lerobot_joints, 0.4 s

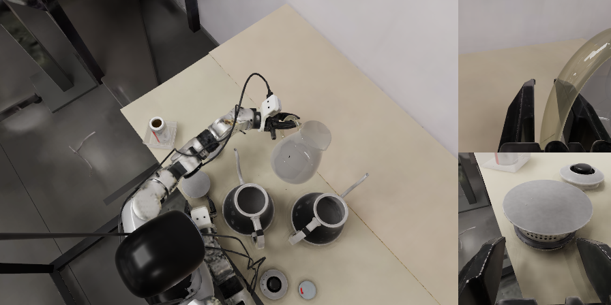R joints -29 -24 75 -22 27 18 -16, 140 132 31, 32 89 -32, 94 -34 0, 60. L joints -67 33 -7 49 -34 20 -34, 494 122 188, 82 -56 -13, -54 -83 14, 14. Camera 102 -88 996, 21 29 -94, 81 -59 0
{"right_j1.pos": -29.4, "right_j2.pos": -23.5, "right_j3.pos": 75.0, "right_j4.pos": -22.0, "right_j5.pos": 26.8, "right_j6.pos": 18.2, "right_j7.pos": -16.4, "right_grip.pos": 73, "left_j1.pos": -66.9, "left_j2.pos": 32.9, "left_j3.pos": -7.0, "left_j4.pos": 48.9, "left_j5.pos": -33.9, "left_j6.pos": 19.7, "left_j7.pos": -34.5, "left_grip.pos": 17}

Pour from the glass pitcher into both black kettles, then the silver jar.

{"right_j1.pos": -29.4, "right_j2.pos": -23.5, "right_j3.pos": 75.0, "right_j4.pos": -22.0, "right_j5.pos": 26.8, "right_j6.pos": 18.2, "right_j7.pos": -16.4, "right_grip.pos": 74, "left_j1.pos": -77.7, "left_j2.pos": 32.3, "left_j3.pos": -13.9, "left_j4.pos": 54.1, "left_j5.pos": -26.6, "left_j6.pos": 15.7, "left_j7.pos": -38.7, "left_grip.pos": 0}
